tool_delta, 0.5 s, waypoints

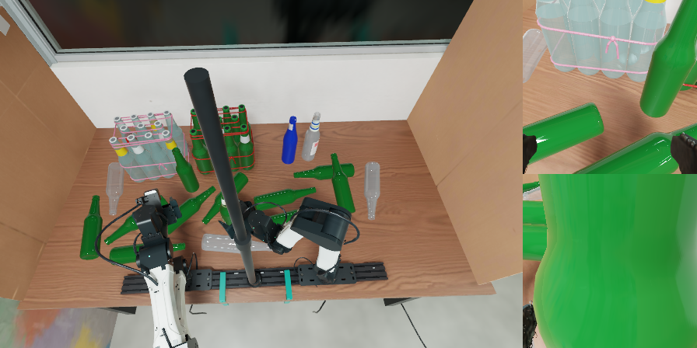R -127 893 409, -78 26 57, 59 0 81, 91. L -359 796 400, -31 43 85, 94 1 34, 90. Camera 1008, -1 84 55, 100 1 0

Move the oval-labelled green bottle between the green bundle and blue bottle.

R500500501500500500460 L500500500500500500501
